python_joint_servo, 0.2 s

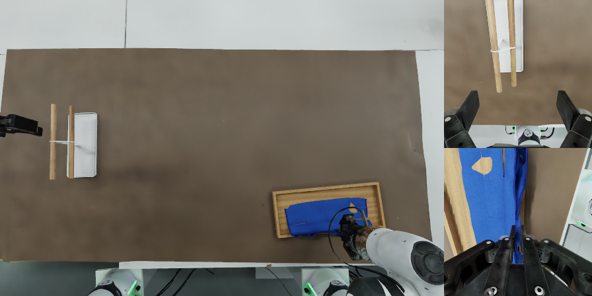R joints 8 -47 -3 -169 -3 117 94, 257 -381 94, -9 -1 -100, -99 -9 9, 9. L joints -4 1 7 -94 -1 92 7, 549 489 306, -7 -2 -100, 2 -100 2, 89. Camera 457 -3 878, 10 0 -100, 0 -100 0
right.servo_j([0.147, -0.819, -0.061, -2.949, -0.049, 2.048, 1.638])
right.gripper.move(0.009)
left.servo_j([-0.066, 0.024, 0.130, -1.636, -0.020, 1.604, 0.126])
left.gripper.move(0.089)

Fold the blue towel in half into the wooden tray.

right.servo_j([0.144, -0.814, -0.059, -2.954, -0.053, 2.128, 1.646])
right.gripper.move(0.000)
